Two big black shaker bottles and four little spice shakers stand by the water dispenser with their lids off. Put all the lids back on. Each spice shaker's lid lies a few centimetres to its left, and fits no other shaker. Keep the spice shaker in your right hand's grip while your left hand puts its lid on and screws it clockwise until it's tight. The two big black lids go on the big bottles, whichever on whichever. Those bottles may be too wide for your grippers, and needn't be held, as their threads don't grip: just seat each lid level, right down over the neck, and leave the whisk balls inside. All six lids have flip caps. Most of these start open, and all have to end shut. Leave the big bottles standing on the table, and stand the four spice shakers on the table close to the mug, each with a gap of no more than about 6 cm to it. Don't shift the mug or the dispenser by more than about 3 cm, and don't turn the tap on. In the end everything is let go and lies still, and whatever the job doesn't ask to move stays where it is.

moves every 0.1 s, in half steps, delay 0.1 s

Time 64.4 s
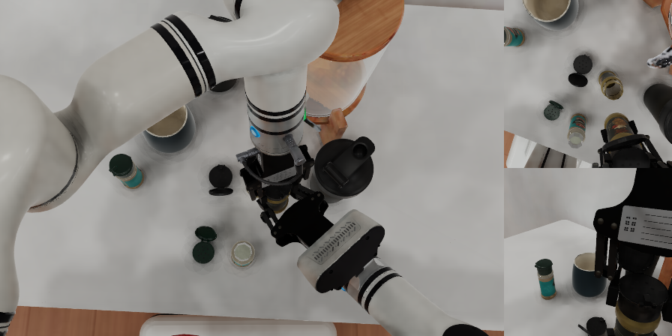C576 R516684285446557563576499565036e611624223 L517668284508597476592502538040e467585273

L507496497
R502504498 L507498497
R502504498 L506498497
R502504498 L506498499
R502504498 L506498499
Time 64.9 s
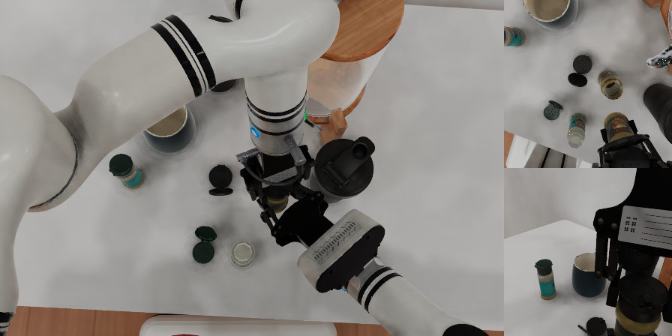C576 R516684286446557563576499566036e611624223 L517668284508597476593501538039e467585273

R502504498 L506498499
R502504498 L506498499
R502504498 L506498499
R502504498 L506496499500500498521
R502504498 L506496499500500498521
L499488506513484506518
L477488521528470517500
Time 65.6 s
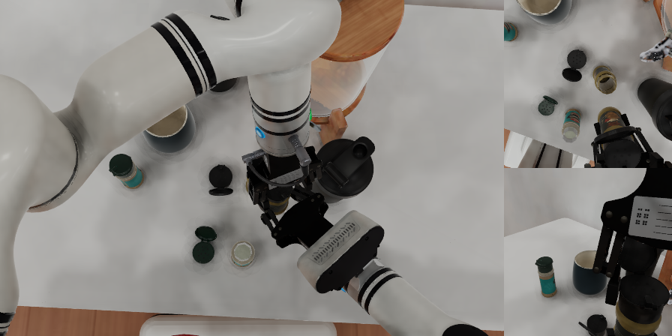C576 R516685285446557562575499566036e611624223 L519667283510597479590500544058e466583273

R503498504 L465478539532470518500
R503498504 L453474556532470520500
R501498504 L447484563521484514500
L442496562507498507500
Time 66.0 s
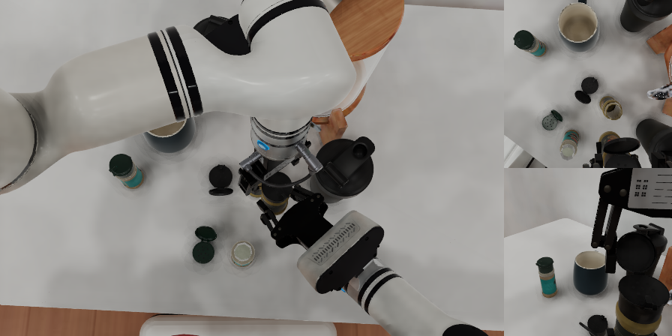C576 R516685285447557562575499566036e611624223 L513662291502600498581499559059e461578274

L433504535503496506500
L432504505501496504500
L448502485
L462500481
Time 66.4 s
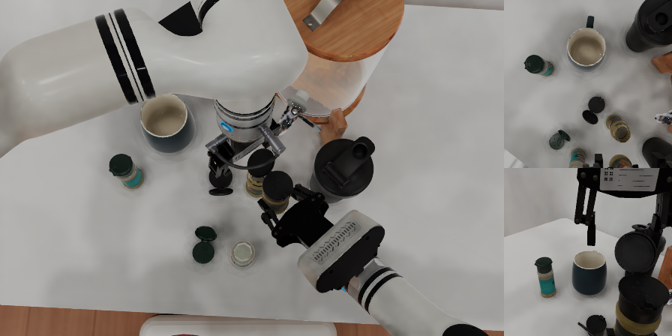C576 R516685285447557562576499565036e611624223 L503662293501600499580500560059e455576275

L489488474
L507478470
L520482464
L521492459
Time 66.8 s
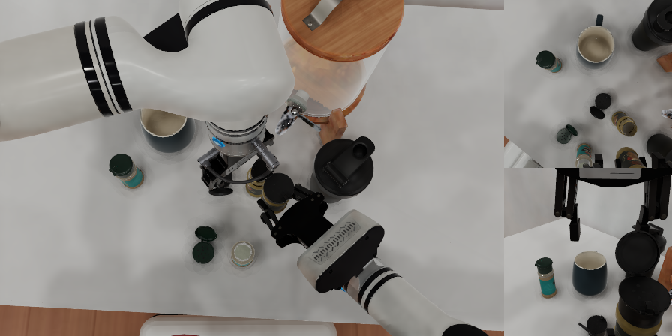C576 R516685285447557562576499565036e611624223 L505658288501600500579499561059e453574275

L525508450e528488495
L532518443e533492494
L526524454
L516528468
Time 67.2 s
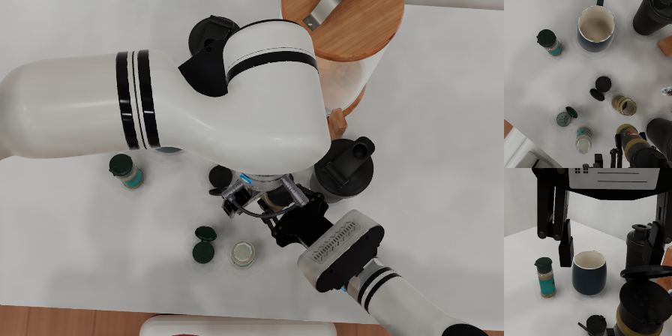C576 R516685285447557562576499565036e611624223 L512660279502600499580499561059e457573274

L500528488
L495528495
L490524502
L488520502
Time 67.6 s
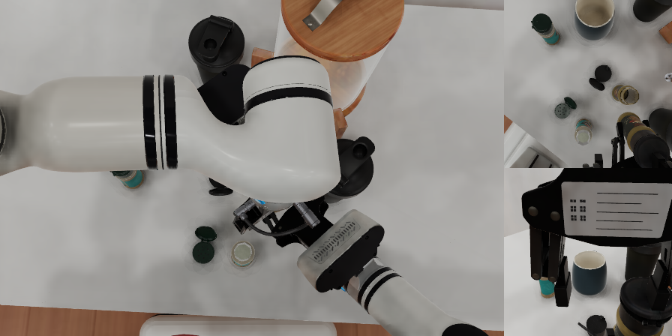C576 R516685285447557562576499565036e611624223 L513664277502600499580499560059e459574274

L486514503
R498496498 L486510503
R498496498 L484492503
R498496498 L484474503
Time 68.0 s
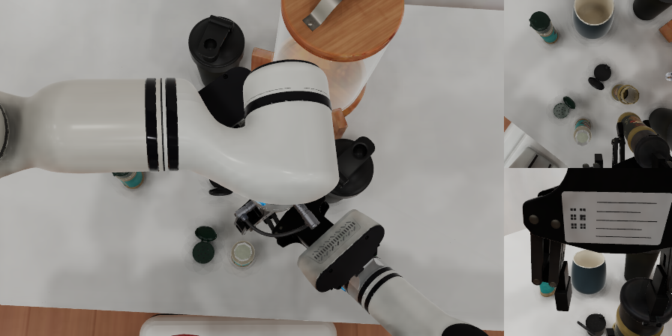C576 R516685285447557562576499565036e611624223 L513665277502600499580499560059e459575274

L487478505
R508508500 L491494508
R508508500 L489502506
R506506499 L489504504
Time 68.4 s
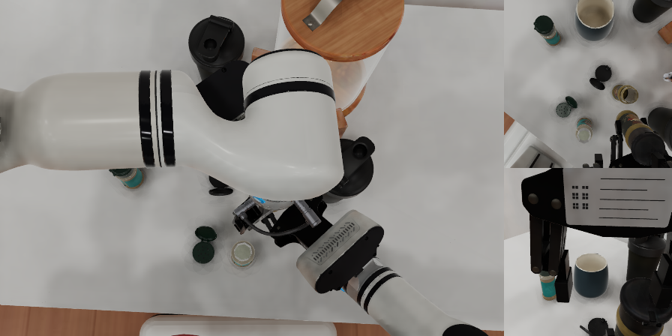C576 R516684285446557562575500566036e611624223 L513661277502600498580499560059e459573274

R504504499 L489504504
L489504506
L493502505
L494502503
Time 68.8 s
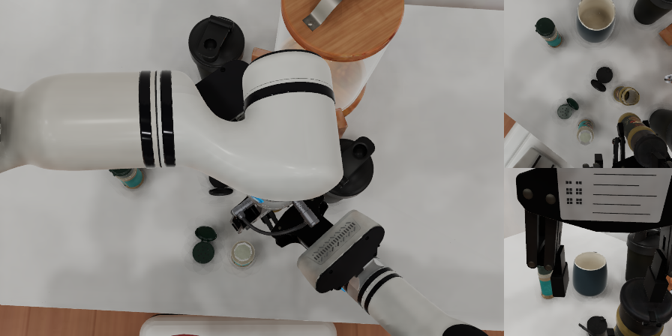C576 R516684285446557562576499565036e611624223 L512662277501600499580500560059e459573274

hold
hold
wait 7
R498500500 L488492500
R494500501500498498490 L475484499500502500500
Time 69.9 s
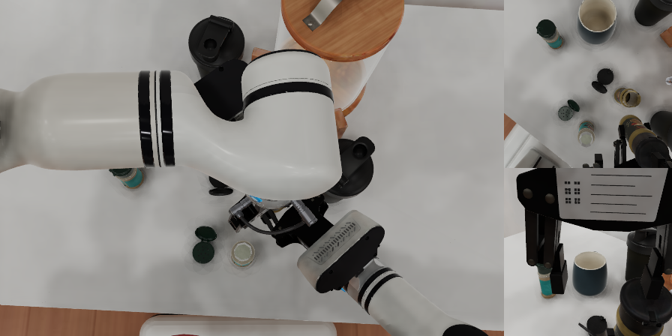C576 R516685285447557562576499565036e610624226 L511661277500600499580500560059e456573274

R453504511498486498490 L432516496500508500500
R412506519496474499490 L393552496500512500500
R390522523498466498490e443506608 L371570498500510500500
R386538523498464498490e429502601 L376568499500510498500
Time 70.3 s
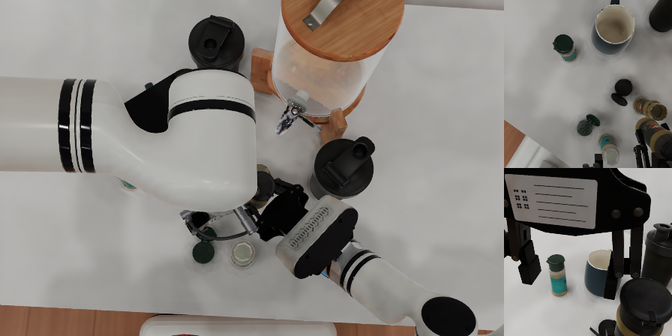C576 R504689288440560553565498576036e604624239 L492669276500600499585501553059e441576274

R388550519496466499490 L376570499500510498500
R385548517498464500490 L375570497500508500500
R386552513498462498490 L426540498
R388554513498462498490e383480579 L478510500
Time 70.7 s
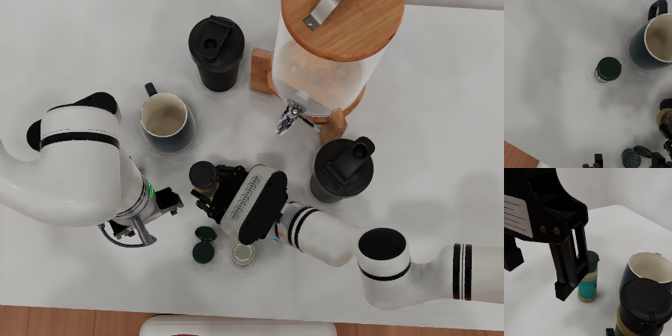C576 R485702294432564536546498589036e588624255 L469682275498600499588502548059e423581271

R409546505498472500490 L507498503
R435542498502478500490
R463536489498488500490
R482524489
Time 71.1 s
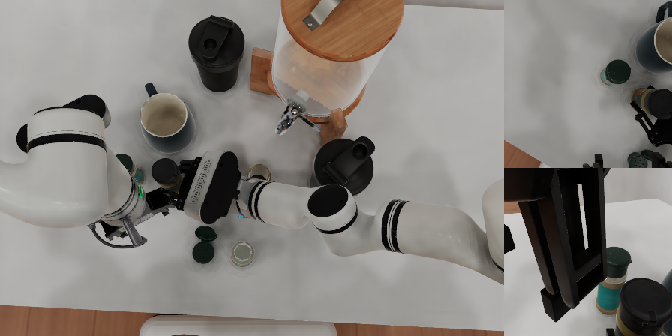C576 R474712296429565526533498594036e573624262 L470682275499600499588501548059e421581270

R488510490
R493502495
R495500497
R497500496
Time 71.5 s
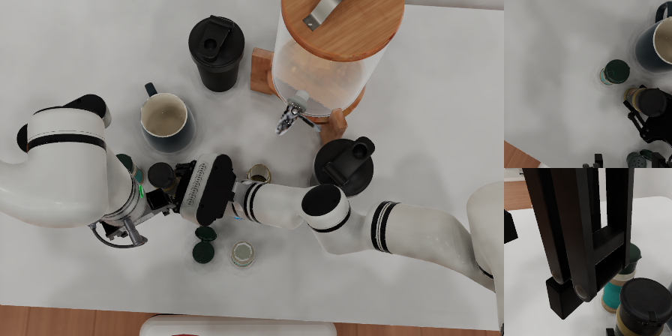C576 R472713295428565525532499595036e571625261 L470682275500600499588501548059e421581270

R497500496
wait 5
R500498500500500500522 L500500500500500500494
R500498500500500500522 L500498500500500500494
R511488496500500500519 L500500500
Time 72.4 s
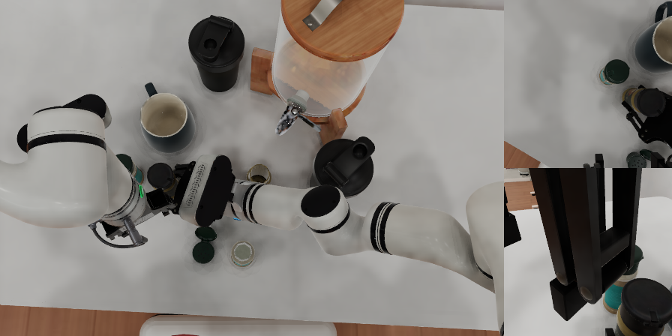C576 R472713294428565525532499595052e572625261 L470682276500600499588501548054e421581270

R526480495
R546468493500504500500
R558460495
R575444490502514500500
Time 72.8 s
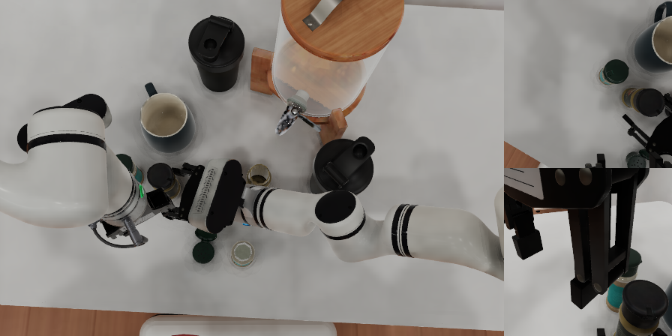C576 R477706291427564524532500595056e581621261 L470682276500600499588501548054e421581270

R588432492502524502500
R597426488502530502500e594460472
R606426490504532501500e589458463
R608446488508530500500 L524510522
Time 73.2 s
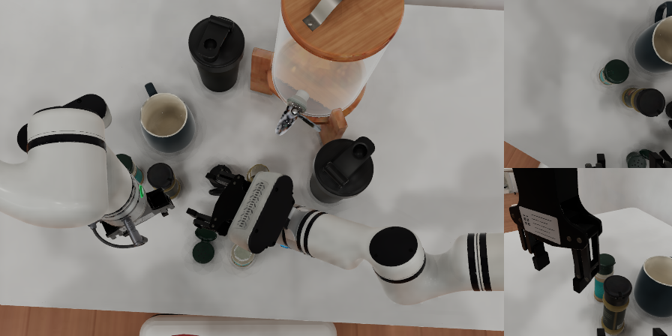C576 R494690286430561538548500588056e598617253 L470682276500600499588501548054e423582271

R615478485504532501500 L547518544
R612530479502534502500 L578526567
R605566476502534502500e541562305 L594534578
R600586469500532502500e507562279 L605538580
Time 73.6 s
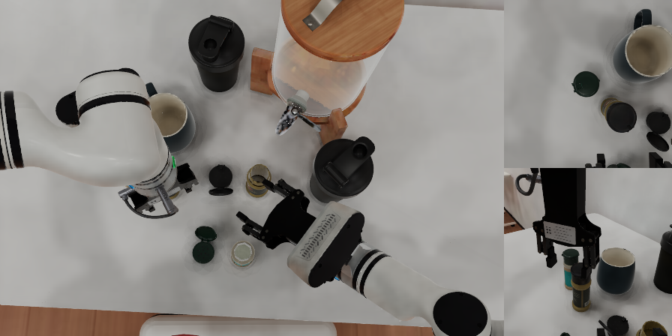C576 R515692284440558555566496575056e609620230 L483687290499600500588500548054e435587274

R594586460497532507500 L608538575
R555554467496518503500 L566524538
R514522475496506501500 L527510501
R494496499 L503502493
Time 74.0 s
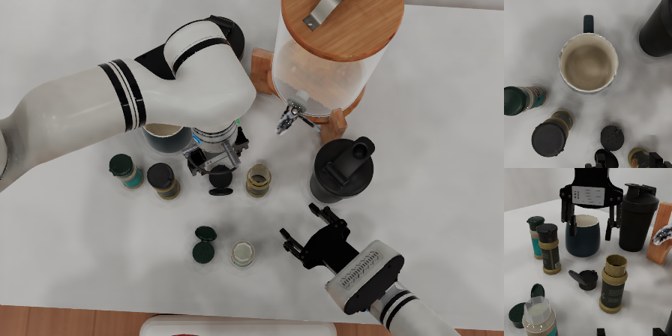C576 R527703278447558562575499566056e608627201 L496692299500600499588501548054e452593275

hold
hold
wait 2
R485508519 L500522500
R470518536 L500546500
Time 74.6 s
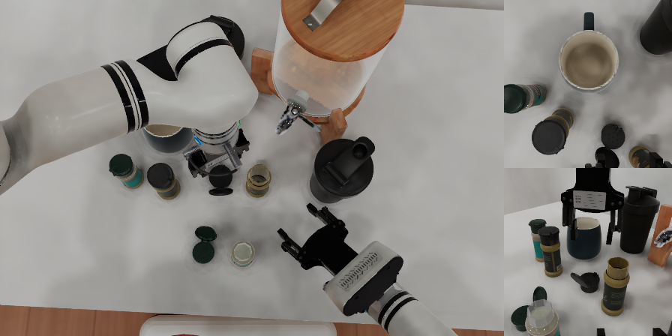C576 R527704279447558562576499565056e606629203 L496693299500600500588501548054e453595275

R450524556 L500576498
R437528567 L502594498
R436524563 L501588494
R443518553 L502576491
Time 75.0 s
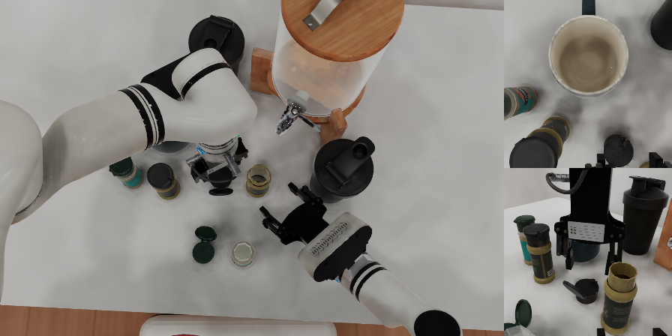C576 R517711291447558562576499565056e600635215 L496709300499600500588501548054e457603272

R459514540 L503558495
R467510531 L501544496
R478504514 L501522496
R489498504 L501508496
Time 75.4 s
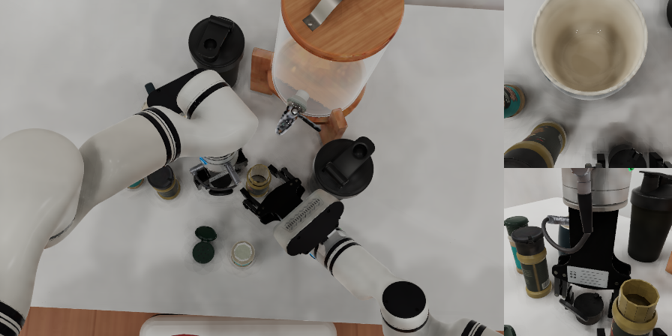C576 R511713297447558562576499565056e594638222 L496717299500600499588501548054e461609269

hold
hold
hold
R498500500500498500460 L498502502500500500460
R498500500500498500460 L498500502500500500460
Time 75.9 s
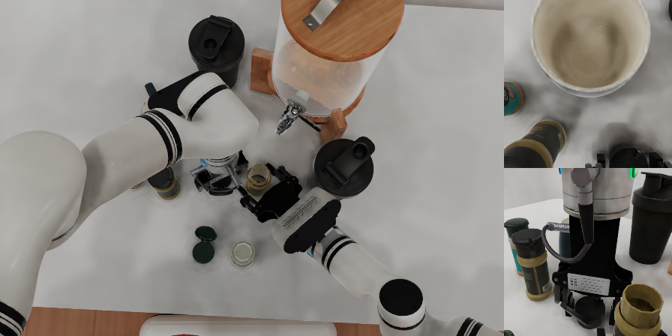C576 R511713297447557562576499565050e594639222 L496718299500600499588501548048e461610269

R500500500500500500460 L500500500500500498460
R502502500500500500465 L502500500500500498461
R502502500500500500465 L500500502500500500461
R502502500500500500465 L500500502500500500461
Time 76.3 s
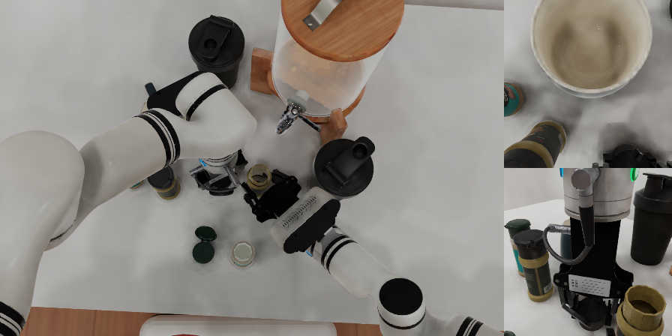C576 R510713297446557562575499566036e594639222 L496718300500600499588500548039e460610269

L502494498
L500490498
L502458498500490500490
L506426497500478500490
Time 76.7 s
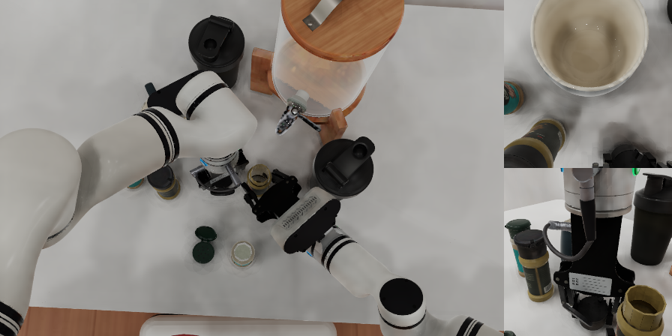C576 R510713297446557562575499566036e594639222 L497714298500600498586501551039e459606271

R502500500 L512398500502466502490
R502498500 L516384499502454502490
R500472498 L522380496502454500490
R499448496500496500490 L519380494502452502490
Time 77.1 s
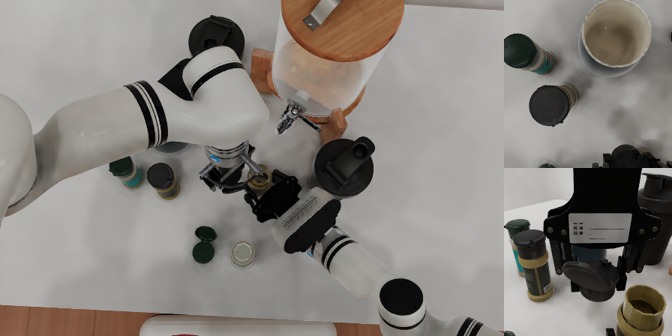C576 R511712296447558562576500565036e596636225 L501693296501600499565501576040e456593274

R493412493502486500490 L524382489502452502490e511412504
R493396487502480498490 L532384486502454500490e518412497
R493388487502478500490 L538384485502454500490
R498390488504478497490e546410561 L541388482502452500490
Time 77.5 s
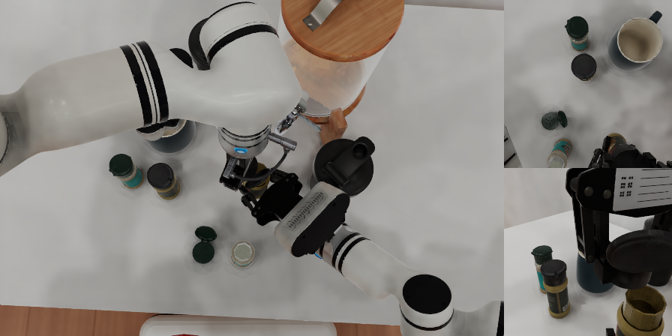C576 R508693293439557555568501573036e605626235 L507669292500600499533501594040e458579275

R499434494504486497490 L525434491502472500490
R500476500 L506478501
L496498503
R498496498
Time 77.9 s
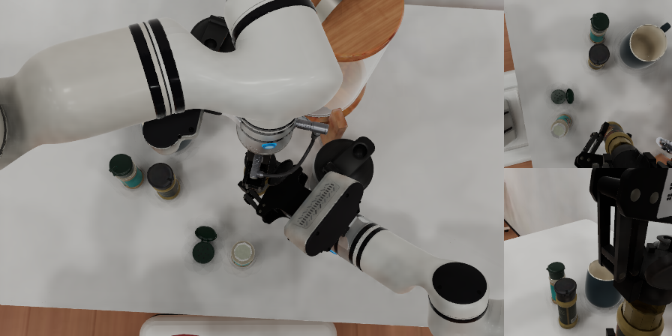C576 R509685293437558552564499577036e609618241 L510661291501600500521500598040e460573273

R496496499
R496496499
R498496498
R498496498
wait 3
L500508500
L502516500
L502528498
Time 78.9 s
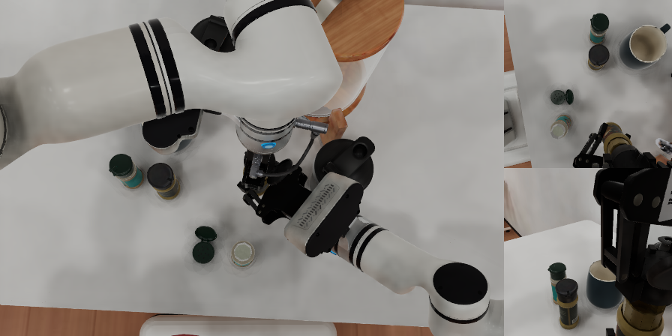C576 R508684292437557552563499577036e609617241 L510662291501600500521500598040e461573273

L502536498
L500532498498510500490
L502524500500518500490
L502516500500530500490
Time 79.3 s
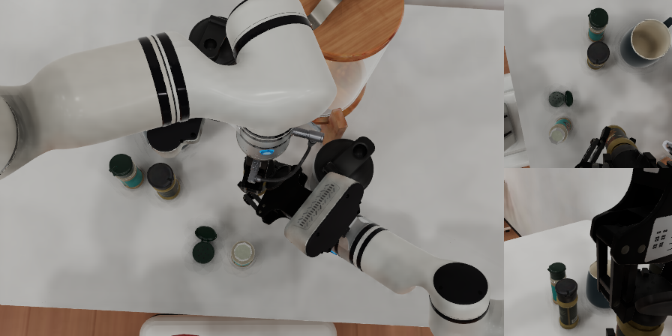C576 R509684292437557552563499577036e609617241 L510668291500600499527501596040e461576274

L502514500500544500490
L502508500500568500490
L500506500500590500490
L500502500500594498490
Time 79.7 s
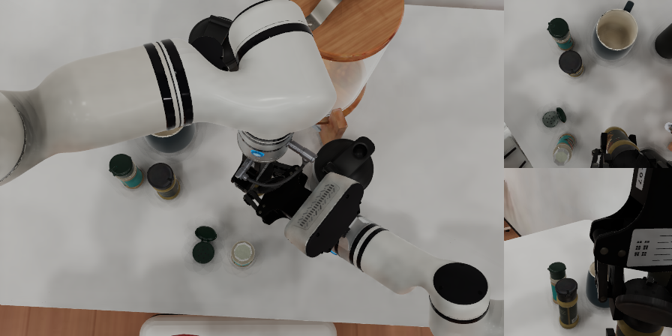C576 R508685292437557552563499577036e609617241 L510669291500600499571501571039e461578274

L500502498500596498490
L500500498500596500490
L500498498500596500490e504494499
L500498500500596500490e502492500
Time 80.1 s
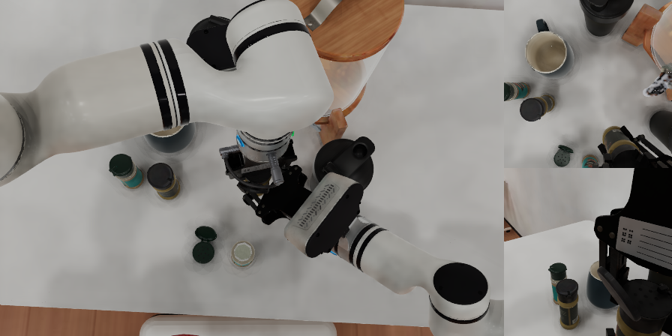C576 R508684292437557552563499578036e609617241 L510669291500600499600500504039e461578274

L500498500500596500490
L500498500500596500490
L500500498500596500490
L500498498500554500490
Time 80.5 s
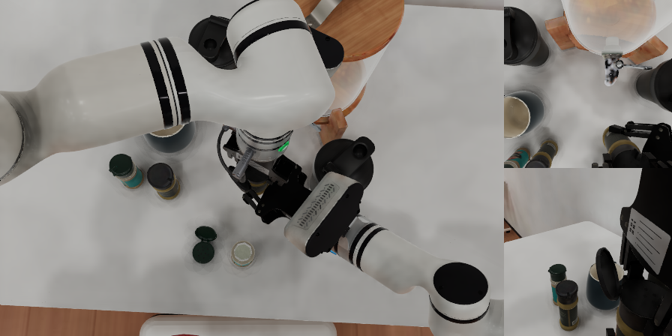C576 R508684292437557552563499578036e609617241 L510669291500600500577500436040e461578274

L498494498500512500490
L500496498
R502504500
R504504499
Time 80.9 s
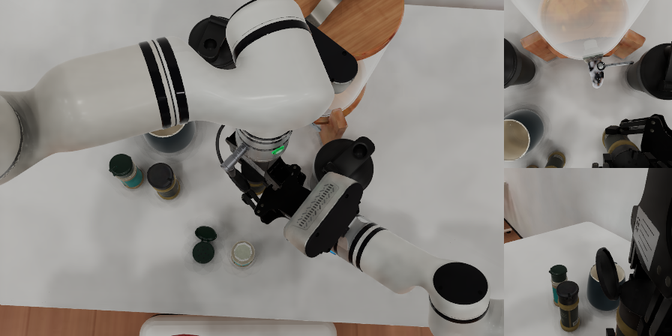C576 R508684292436557552563499578036e609617241 L509668291499600500574500432040e461578274

R504504499
R504504499
R504504499
R504504501
R504504501
R504504501
R504504499
R504504499
R504504501
R504504499
R504504499 L502498500500500500520
R504504501 L500498500500500500520
R504504501 L495488493500504500518
R494492503 L480482490500508502505
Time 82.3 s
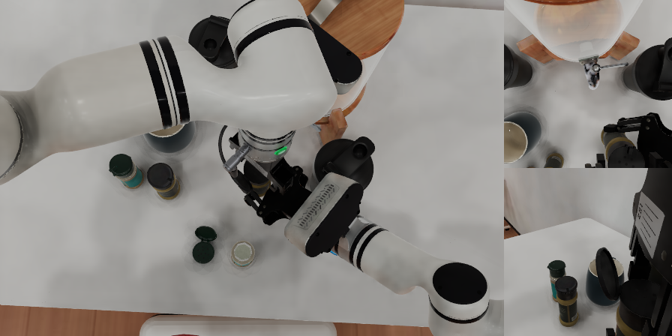C576 R509685292438558552564499577036e609617241 L510667290500600500572500431058e459577274

R494492501 L467472478500508502500
R496494501 L456468472500508502500
R498496500 L450480471
L449494475
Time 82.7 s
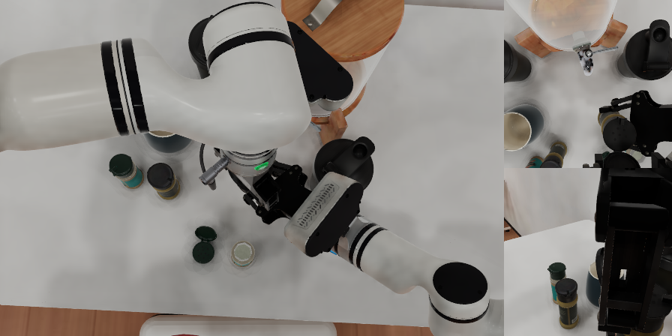C576 R508684292437557552563499577036e609617241 L504661284500600500568500427059e452573275

L446502496
L446502518
L461500532
L476500533
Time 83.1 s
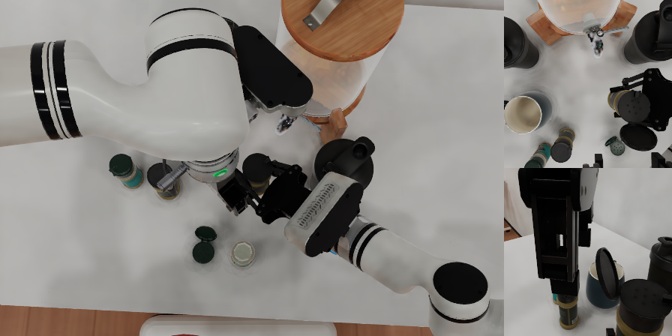C576 R508684292437557552563499577036e609617241 L495661285500600500567500426059e445572275

L493496528
L503490518
L520490521
L530494529
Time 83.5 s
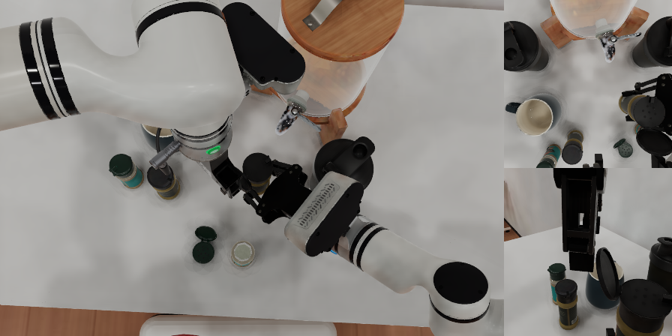C576 R509684293437557553564499577036e609617241 L496659290499600499568500427059e447572275

R497500496 L542506541
R495500497 L547516544
R495500497 L537526536
R495500497 L525530524
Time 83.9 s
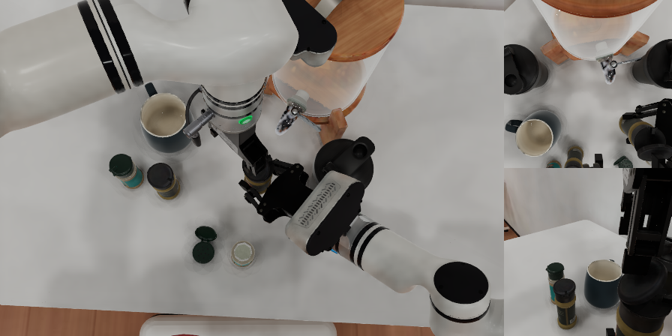C576 R509685293437558552564499577036e609617241 L504661298500600500568500427059e455575275

R496498499 L510528510
L501526504
L496522501
L494520501
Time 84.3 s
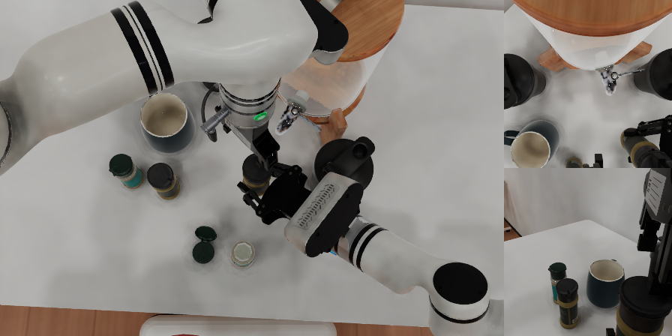C576 R509685292437558552563499577036e609617241 L506665299501600500568500427059e459577274

R498496502 L492516501
R496494503 L490512502
R496494503 L490492500
R496494503 L490474500
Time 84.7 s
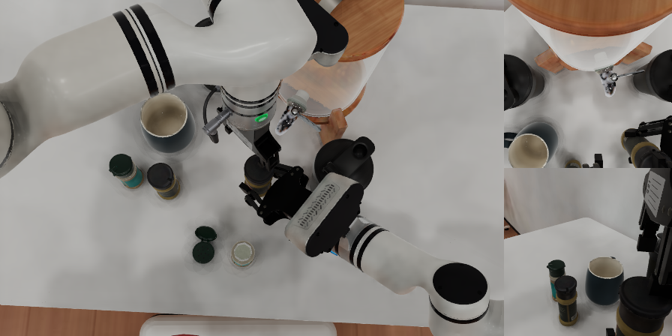C576 R509685292437558552563499577036e609617241 L506665299501600500568500427059e459577274

R498496502 L492480501
R506508499 L494494503
R508512499 L494502501
R506508499 L494502501
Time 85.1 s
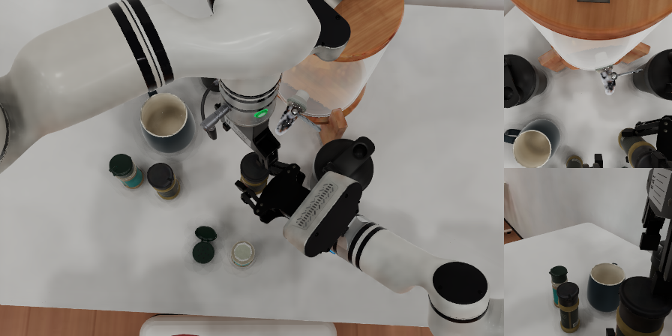C576 R508684292436557552563499578036e609617241 L506662299500600500568500427059e459576274

R506506499 L494502501
R504504499 L494502501
R504502499 L496502501
hold
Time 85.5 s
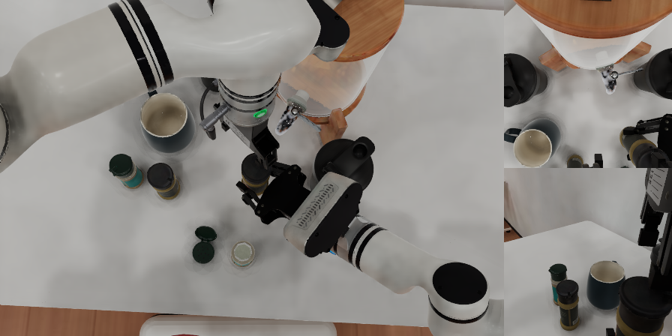C576 R508684292437557552563499578036e609617241 L505662299500600500568500427059e459576274

hold
hold
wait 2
R498502502 L493492495500492500500
R499504504 L486482488500484500500
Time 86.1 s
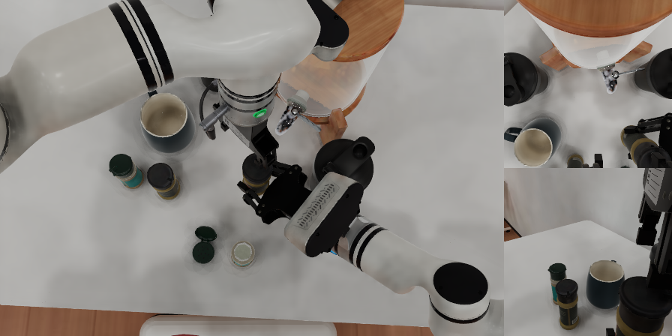C576 R508684292437557552563499577036e608618241 L505662299499600500569500428059e458576274

R486530531500520500490 L458514463500450500500
R468554557500538502490 L436550441500420500500
R454566568498542502490 L418570432498414500500
R448566569499540504490 L423568435500414498500
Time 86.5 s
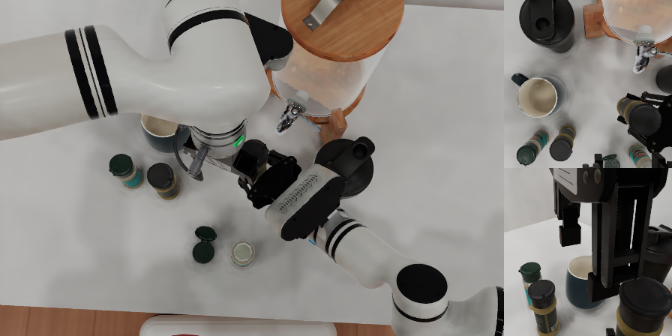C576 R507693301448558563576498565035e599628239 L496668290499600500594501465059e447576275

R443558578501526504490e386560499 L422568433502412498500
R437552577501512504490 L424568431502412498500
R448544559 L456538459500452498500
R456542535 L488510488500492498500e489498496
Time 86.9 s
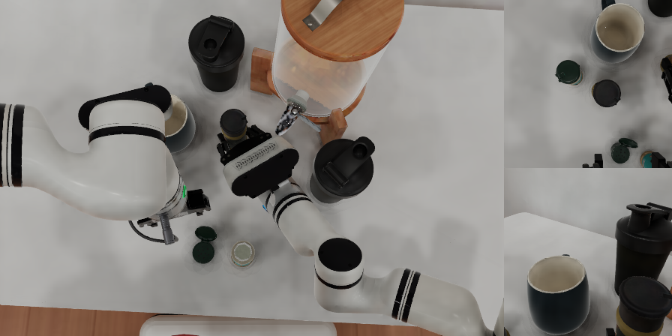C576 R499708319460558571587498550035e578640239 L479682275499600499596501529059e432579274

R472532513 L507498505
R484520501
R487508496e493498505
R496502499e500496510
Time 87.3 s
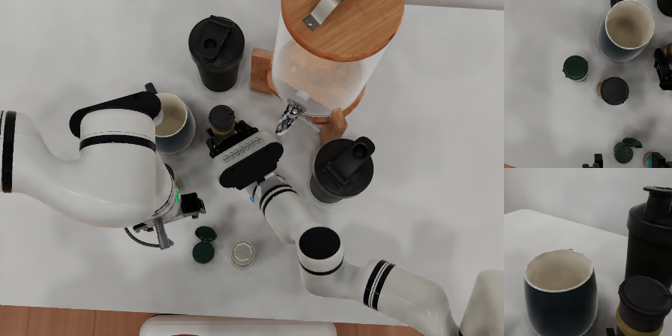C576 R495713320459557571586500551036e572641240 L480682276500600500596500529059e431579274

hold
R503498504
hold
hold
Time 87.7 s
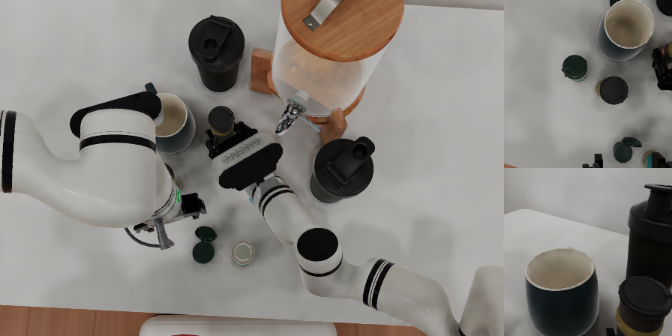C576 R495713320458557571586499551036e572641241 L480682276500600500596500528059e431578274

hold
R500500500500500500522 L500500500500500500491
R500498500500500500522 L500500500500500500491
R509484484500500500519 L501504496500500500493
R519472470 L502508491
R536470451498492500500e573480499 L505518481
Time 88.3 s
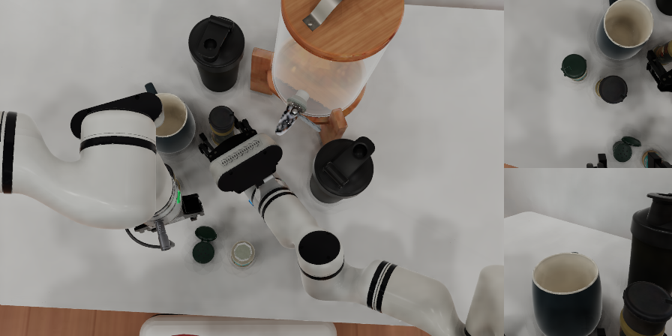C576 R495710318457557571585499552056e575640241 L480682275500600500596500528050e432579274

R550472440498484498500e593470495 L507526472
R567482414499456496500 L511534463
R575492390500432498500 L513536461
R587502380499424496500 L513536461e513548504
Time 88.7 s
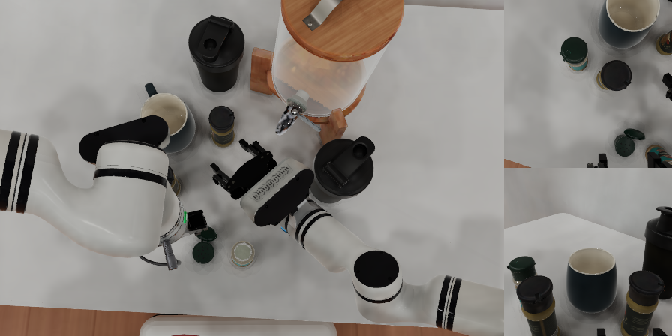C576 R503703299437556553565500576056e596632237 L482688269500600500596500529050e434583274

R587502376499422496500 L513534463e511552502
R579506367497450496500 L508530466
R577506366496480499500 L507524472
R570506365496494501500 L504512487
